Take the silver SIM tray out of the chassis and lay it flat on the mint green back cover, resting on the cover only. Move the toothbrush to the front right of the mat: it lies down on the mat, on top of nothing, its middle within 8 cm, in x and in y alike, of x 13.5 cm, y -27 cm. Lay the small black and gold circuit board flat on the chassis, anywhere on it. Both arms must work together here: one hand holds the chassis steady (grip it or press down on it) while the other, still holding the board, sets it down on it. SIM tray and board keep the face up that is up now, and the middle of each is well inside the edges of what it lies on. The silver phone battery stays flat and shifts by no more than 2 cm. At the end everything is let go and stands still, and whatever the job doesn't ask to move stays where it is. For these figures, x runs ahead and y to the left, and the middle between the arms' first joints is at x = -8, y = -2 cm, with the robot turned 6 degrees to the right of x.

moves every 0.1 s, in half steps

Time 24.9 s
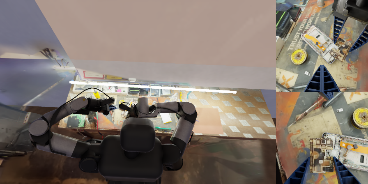C561 R479772348459590516539501592045e571712333 L460759357572567518523501403000e377683296

R548498609500552498490 L555550477
R544498596500544498504 L564562470
R537496582502538498500 L566566470
R521494557502526500490e498478500 L547558475
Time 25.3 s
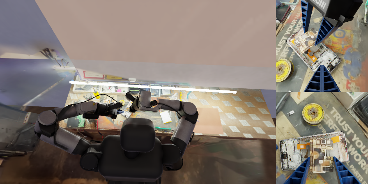C561 R488773365468591527564501576045e573711332 L472770353572567518523502403000e382682305

R510494537502514500490e498476500 L525548485
R503492520502506500490 L510532495
R499492510502502502504 L504522496
R496492504 L500514498
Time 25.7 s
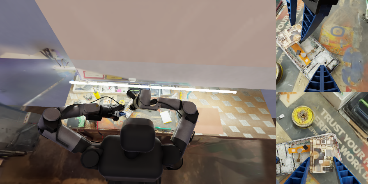C561 R490773369470591528568500573045e572709332 L474776352572567517522501402000e384684310

R496492504502500502490 L500512498
R494492504e500480500 L500510500
R494494504e500478498 L502510498
R500494506502500500504 L502510498
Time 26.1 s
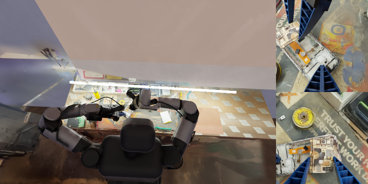C561 R489772369469591529568500574045e572707332 L474777352572567517522501403000e384685311

L500510498
R498498502500502502490 L500506498
L500506498
L500506498
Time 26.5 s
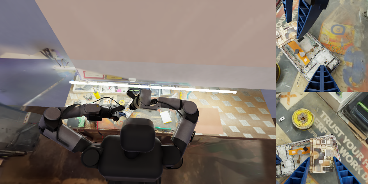C561 R489772369469590529568500573045e573706332 L474777352572567517522501402000e384686311

R500500498500500500504 L498506498
L498506498
R500500498500500500490 L498506498
L498506498
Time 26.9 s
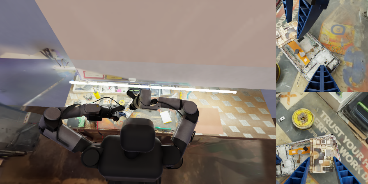C561 R489772369469590529568500573045e573706332 L474777352572567517522501402000e384686311

L498504498
R500500500500500500504 L498504498
L498506498
R500500500500500500490 L498506498
